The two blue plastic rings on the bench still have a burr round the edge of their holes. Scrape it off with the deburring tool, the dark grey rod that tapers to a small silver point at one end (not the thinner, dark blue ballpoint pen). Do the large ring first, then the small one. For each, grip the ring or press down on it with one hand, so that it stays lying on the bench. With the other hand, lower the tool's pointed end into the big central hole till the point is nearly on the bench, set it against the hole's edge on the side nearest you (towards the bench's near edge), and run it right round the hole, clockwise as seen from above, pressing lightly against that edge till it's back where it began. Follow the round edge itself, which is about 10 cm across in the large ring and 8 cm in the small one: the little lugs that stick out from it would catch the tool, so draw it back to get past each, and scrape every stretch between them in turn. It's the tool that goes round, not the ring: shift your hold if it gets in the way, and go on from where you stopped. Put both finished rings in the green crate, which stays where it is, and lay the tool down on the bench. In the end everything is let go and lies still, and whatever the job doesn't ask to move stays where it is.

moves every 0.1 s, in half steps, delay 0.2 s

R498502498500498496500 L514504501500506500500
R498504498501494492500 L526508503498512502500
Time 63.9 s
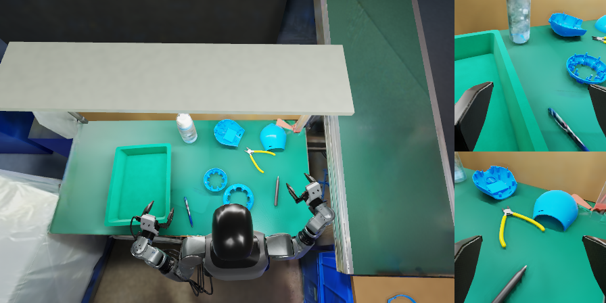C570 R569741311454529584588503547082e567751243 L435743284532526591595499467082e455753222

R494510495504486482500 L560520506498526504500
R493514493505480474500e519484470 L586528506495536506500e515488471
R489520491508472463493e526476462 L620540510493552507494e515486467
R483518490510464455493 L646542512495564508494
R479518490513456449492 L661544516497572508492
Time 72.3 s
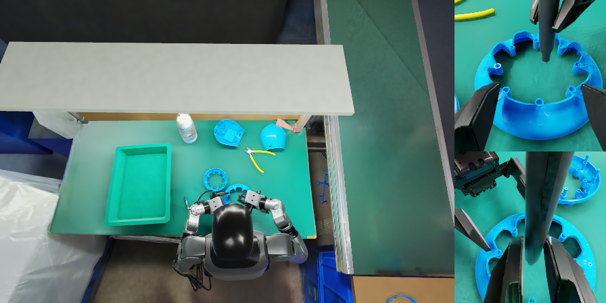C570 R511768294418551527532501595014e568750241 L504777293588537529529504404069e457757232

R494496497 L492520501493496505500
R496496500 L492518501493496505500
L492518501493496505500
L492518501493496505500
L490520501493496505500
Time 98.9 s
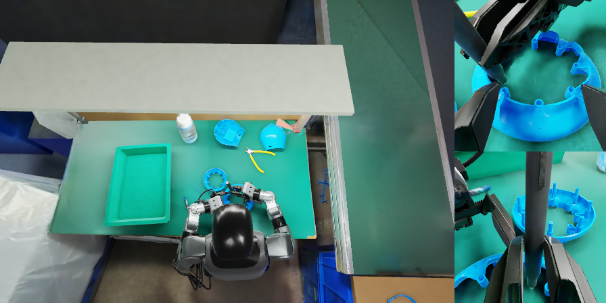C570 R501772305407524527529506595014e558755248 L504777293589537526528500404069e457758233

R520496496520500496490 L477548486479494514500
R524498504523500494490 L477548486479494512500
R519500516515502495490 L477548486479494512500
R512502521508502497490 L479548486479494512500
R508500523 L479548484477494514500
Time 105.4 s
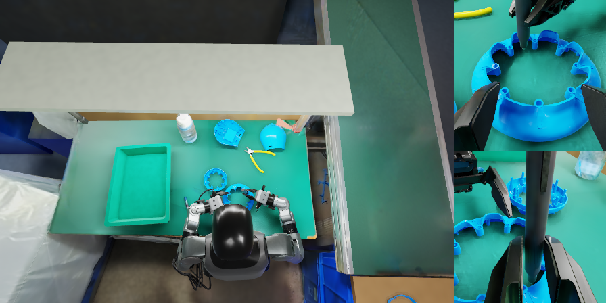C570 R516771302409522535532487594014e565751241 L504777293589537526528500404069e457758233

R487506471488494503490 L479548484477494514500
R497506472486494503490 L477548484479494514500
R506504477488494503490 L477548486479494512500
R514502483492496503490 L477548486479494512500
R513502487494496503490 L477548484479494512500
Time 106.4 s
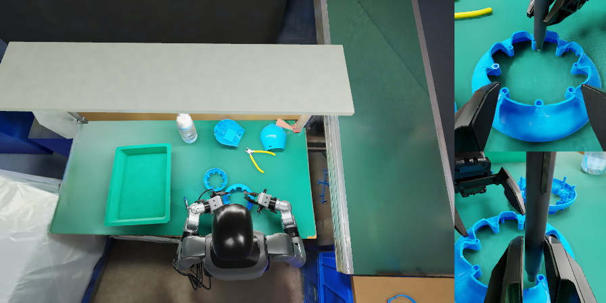C570 R518771298408523532531494595014e566750238 L504777293589537526528501404069e457758233

R499506494 L477548486477492514500
R499506494 L477548486479492512500
R499506494 L477548486479494512500
R498504496 L479548484479494512500
R496502496 L479548484479494512500
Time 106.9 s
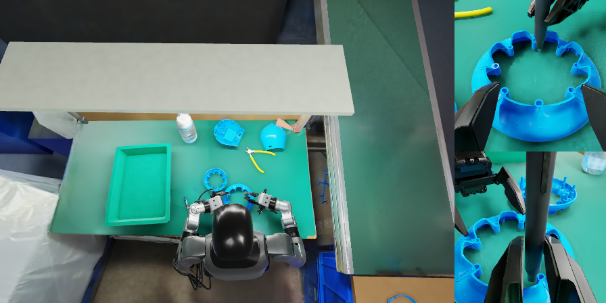C570 R518771297408522532531494595014e566750238 L504777293589537526528500404069e457758233

R496502496 L479548484479494512500
R496500496 L477548484479494512500
R496500498 L477548484479494512500
L479548484477494512500
L479548484477494512500
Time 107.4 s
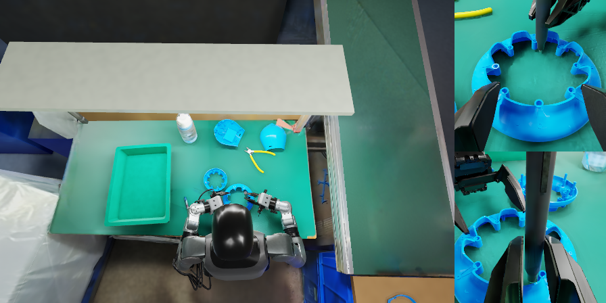C570 R518771297408523532531495595014e566750237 L504777293589537526528501404069e457758233

L479548484477494512500
L479548484477494512500
R488498501501506492490 L479548484479494512500
R476496502501512486490 L477548484479494512500
R475496508505522490490 L477548484479494514500
R481498514512530497490 L479548484477494514500
R488500519514532501490 L479548484477494514500
R492498519514532499490 L477548484479494512500
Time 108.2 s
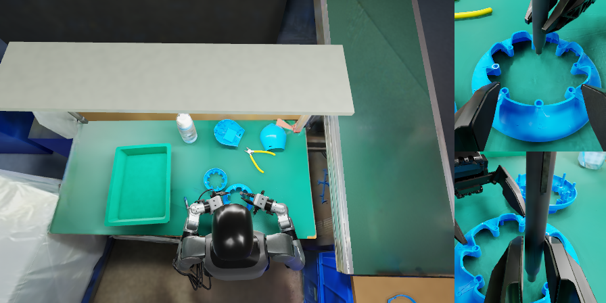C570 R514771298412527540539491592014e564750234 L504777293589537526528501404069e457758233

R498498522510530499490 L477548486479494512500
R500498520506530499490 L477548486479494512500
R504498518502518498490 L479548484479494512500
R507500513500508498490 L479548484479494512500
R507502511 L477548484477494514500
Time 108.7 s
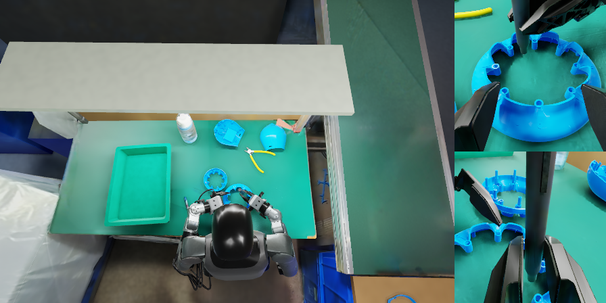C570 R514771302423523560558485580014e558751229 L504777293589537526528500404069e457758233

R509502509 L477548484477494514500
R505502507 L479548484479494512500
L477548484479494512500
L477548484479494512500
L479548484479494512500
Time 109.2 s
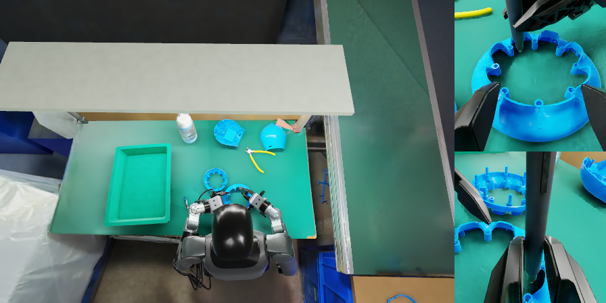C570 R515771304426524562560484578014e557752230 L504777293589537526528500404069e457758233

L479548484477494512500
L479548484477494512500
L477548484477494514500
L477548484479494514500
R502500500 L479548484479494512500
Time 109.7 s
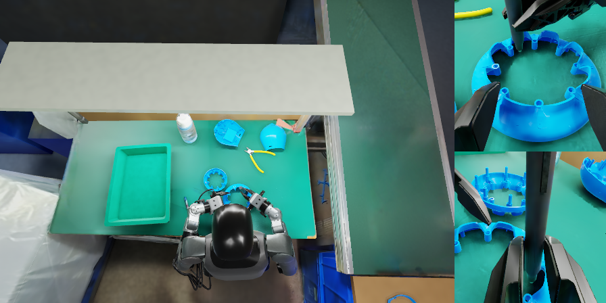C570 R515771304425524562560484578014e558752230 L504777293589537526528501404069e457758233

R504500498 L477548484479494512500
R506500497 L477548484479494512500
R509500495 L479548484477494512500
R509500493 L479548484477494514500
R511502491 L479548484477494514500
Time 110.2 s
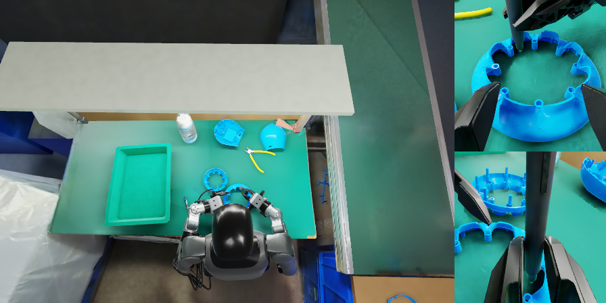C570 R515771304425524562560485578014e558752230 L504777293589537526528501404069e457758233

R509502491498500500490 L477548484479494514500
R509502491 L477548486479492512500
R507502493 L477548486479494512500
R505502494 L477548484479494512500
R502502496 L479548484479494512500
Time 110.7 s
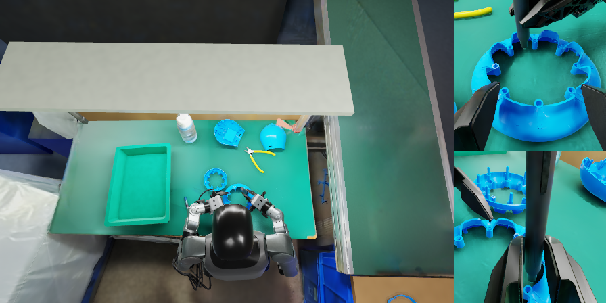C570 R516771303425524562560485579014e558751229 L504777293589537526528500404069e457758233

R502502496 L479548484479494512500
R502502496 L479548484479494512500
R502502496 L477548484479494512500
L477548484477494512500
L479548484477494512500
L479548484477494514500
L477548484477494514500
L477548484479494514500
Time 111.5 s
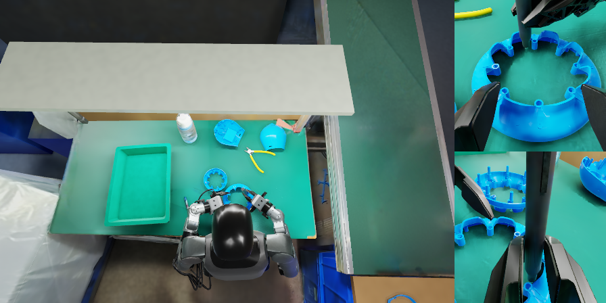C570 R517771303425524562560485578014e559751229 L504777293589537526528501404069e457758233

L477548486479494512500
L477548484479494512500
R496500500 L477548484479494512500
R492500501 L477548484479494512500
R487500505 L479548484479494512500
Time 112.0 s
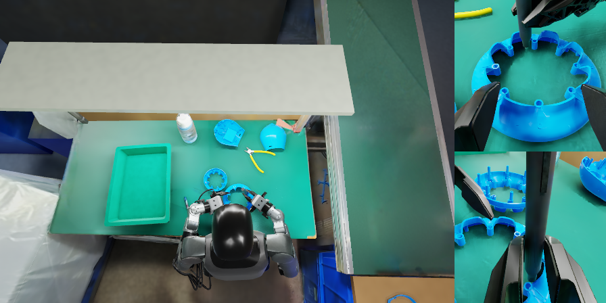C570 R517771303425524562560485578014e559751229 L504777293589537526528500404069e457758233

R485502507 L479548484477494514500
R489500509 L477548484477494514500
R497500512 L477548484477494514500
R501502508 L477548486479492512500
R504502504 L477548484479494512500
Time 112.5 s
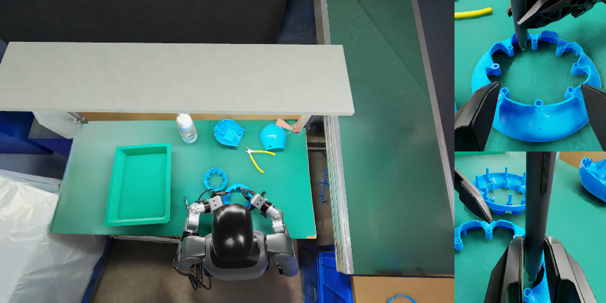C570 R516771304425524562560485578014e558751229 L504777293589537526528500404069e457758233

R508502503 L479548484479494512500
R510502501 L477548484479494512500
R508502501 L477548484479494512500
R508502503 L479548484477494512500
R506502503 L477548484477494514500
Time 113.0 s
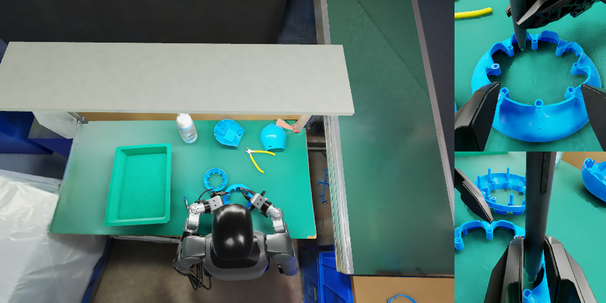C570 R516771304424524561559485579014e558752230 L504777293589537526528500404069e457758233

R506502503 L477548484477494514500
R506502505 L477548484479494514500
R506502505 L479548484479494512500
R506502503 L477548484479494512500
R504502502 L477548484479494512500
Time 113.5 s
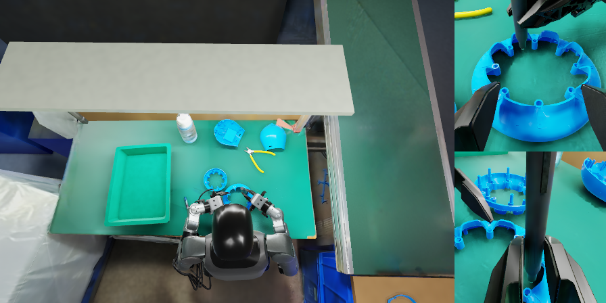C570 R516771303424524561559485579014e558751230 L504777293589537526528500404069e457758233

R506502501 L479548484479494512500
R508502497 L477548484477494512500
R509502495 L477548484477494514500
R511500495 L477548484479494512500
R506500497 L479548484479494512500
R504500496 L477548484479494512500
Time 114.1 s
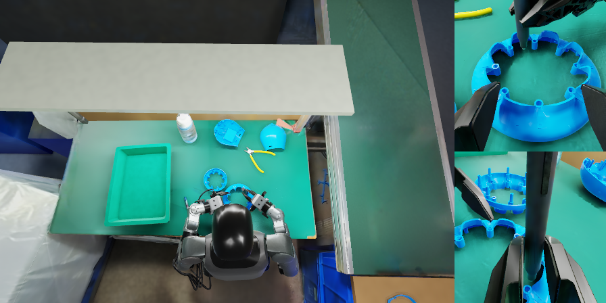C570 R517771303424523561559485579014e559751229 L504777293589537526528501404069e457758233

R491500493 L477548484477494514500
R477500488 L477548484477494514500
R472502481498486500490 L479548484477494514500
R470500473494468501490 L477548484479494512500
R481502472486456501490 L477548484479494512500
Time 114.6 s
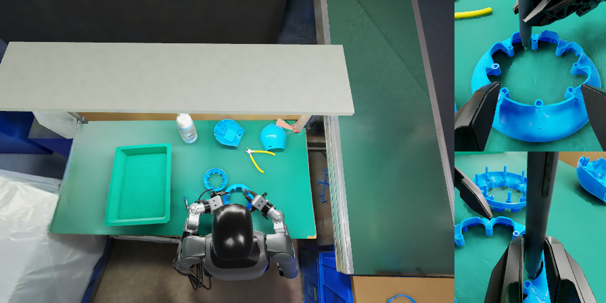C570 R517771302426524563561485578014e559751228 L504777293589537526528500404069e457758233

R491498473480454500490 L477548484479494512500
R502500478480454500490 L477548484479494512500
R506500480482454502490 L477548484477494512500
R509500487486460503490 L477548484479494512500
R511500489490464503490 L479548484477494512500
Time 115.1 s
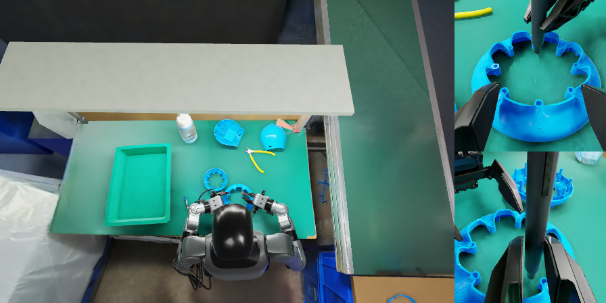C570 R516771298412531536535492593014e565750235 L504777293589537526528501404069e457758233

R507498493496478504490 L479548484479494512500
R507498495498488504490 L477548484477494514500
R503498494499496494490 L477548484479494514500
R500498496497496486490 L477548484477494512500
R496498496494496475490 L477548484479494512500
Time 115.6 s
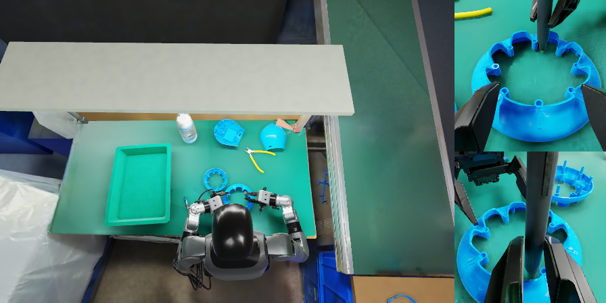C570 R518772297407532519519497598014e569749242 L504777293589537526528500404069e457758233

R496504496493498469490 L479548484479494512500
R498504498493498465490 L477548484479494514500
R502502498493498465490 L477548484477494514500
R502502496493498465490 L477548484477494512500
R502502496495498467490 L477548484479494512500
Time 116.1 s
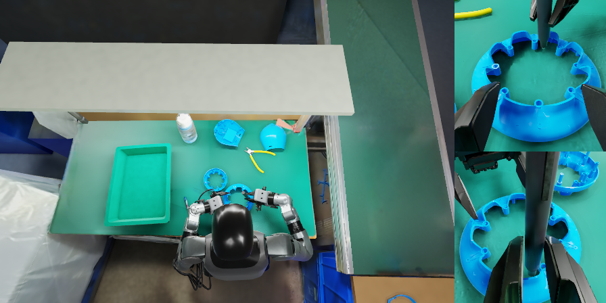C570 R518772297414549517519498598015e572747244 L504777293589537526528501404069e457758233

R502504496496498480490 L477548484479494512500
R502506498497498490490 L477548484479494514500
R504506498 L477548484477494514500
R502504498 L477548484477494514500
R504504498 L477548484479494512500
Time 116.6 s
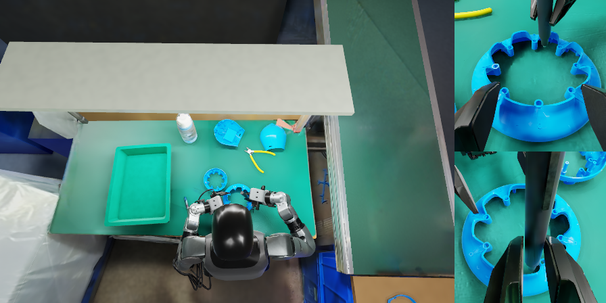C570 R518772296422561516517497598014e574745248 L504777293589537526528501404069e457758233

R504504498 L477548486479494512500
R504504498 L477548484479494512500
R504504498 L477548484479494514500
R504504498 L477548484477494514500
R502504500 L477548484477494514500
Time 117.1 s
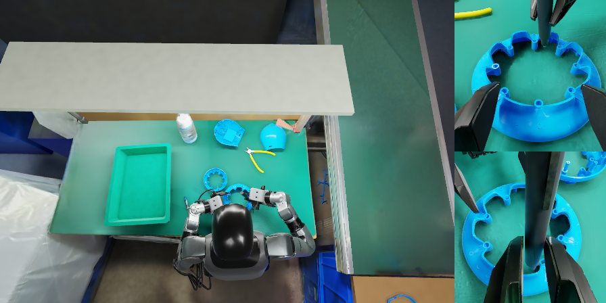C570 R518772296423561515517497599014e574745248 L504777293589537526528501404069e457758233

R504504500501500510490 L477548484479494512500
R508504503504502522490 L477548484479494512500
R506500503502504520490 L477548484479494512500
R504498500499502512490 L477548484479494512500
R500496496 L477548484477494512500
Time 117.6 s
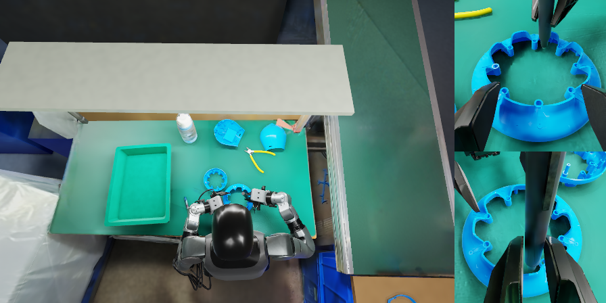C570 R518772296419557515516497599014e573746246 L504777293589537526528500404069e457758233

R501498494496502504490 L477548484477494514500
R499498490496502504490 L477548484477494514500
R499498488494502503490 L477548484477494514500
R497496486494500503490 L477548484479494512500
R494496483491498505490 L477548486479494512500
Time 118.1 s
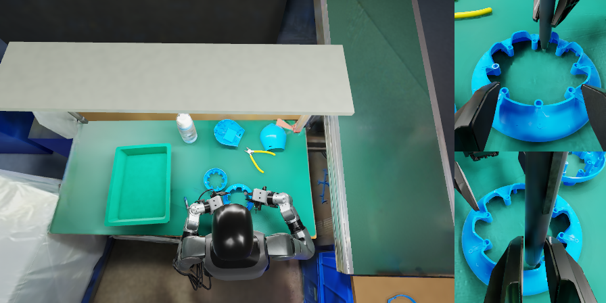C570 R519772296418555516517498598014e573746245 L504777293589537526528500404069e457758233

R493496485493498505490 L477548486479494512500
R493498491 L477548484479494512500
R480496496 L477548484477492514500
R470496503500498504490 L477548486477492514500
R466494501500504504490 L477548486479494514500
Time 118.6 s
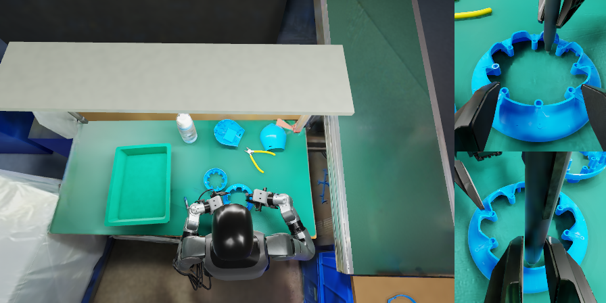C570 R519773295418556514518501598014e573746244 L504777293589537526528501404069e457758233

R466490499501510506490 L477548484479494512500
R475490488497516508490 L477548484479494512500
R482490482493516509490 L477548484479494512500
R494488481495514510490 L477548486479494512500
R500486484501512508490 L477548486477494512500
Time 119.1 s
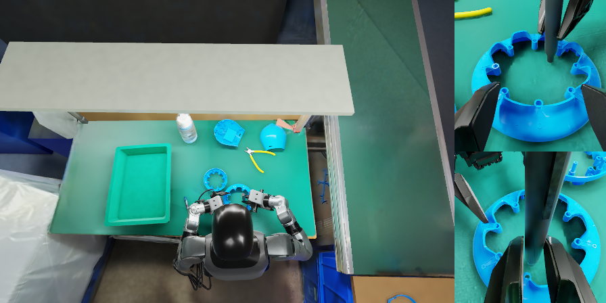C570 R515774293419556517524506597014e571747243 L504777293589537526528500404069e457758233

R503486488505508507490 L477548484477494512500
R501484492505504507490 L477548484477494514500
R498484498505500507490 L477548486479492514500
R496486500503500506490 L477548484479494514500
R492488499503498506490 L477548486479494512500
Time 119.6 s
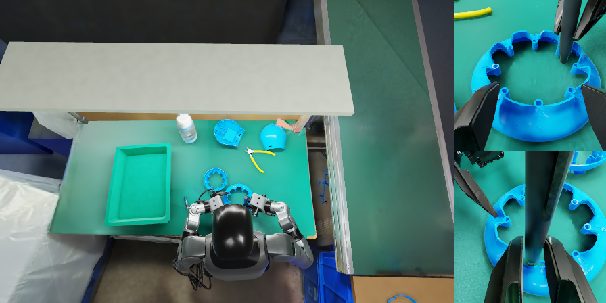C570 R517774290420556522531508595014e571747237 L504777293589537526528501404069e457758233

R492490497503498506490 L477548484479494512500
R492490497503498506490 L477548484479494512500
R492490499501500506490 L477548486479494514500
R492492499 L477548486477492514500
R494494499 L477548484477494514500
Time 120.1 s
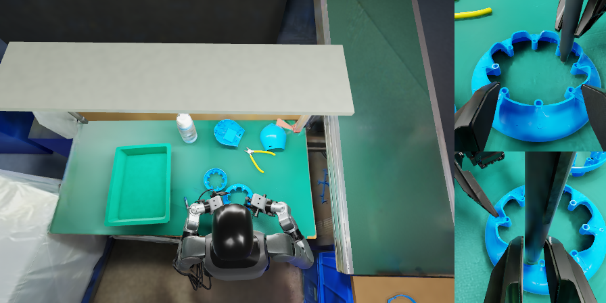C570 R517773290419555522531507595014e571746237 L504777293589537526528501404069e457758233

R496496500 L477548484479494512500
L477548486479494512500
L477548486479494512500
L477548486479494514500
L477548486477492514500
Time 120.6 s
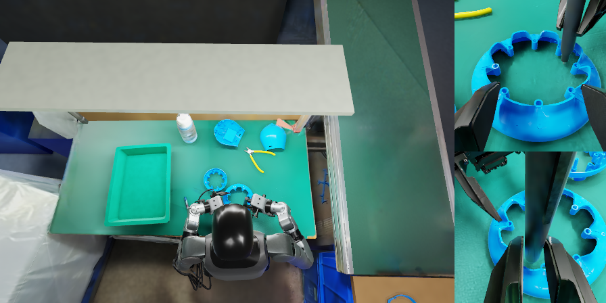C570 R517772289418553522531508595014e571746237 L504777293589537526528501404069e457758233

R498500502497498490490 L477548484477494514500
R497498506494498479490 L477548484479494512500
R502500500494498481490 L477548486479494512500
R511504495495502487490 L477548486479494512500
R509506495 L477548484479494512500
R506504499 L477548484477492512500
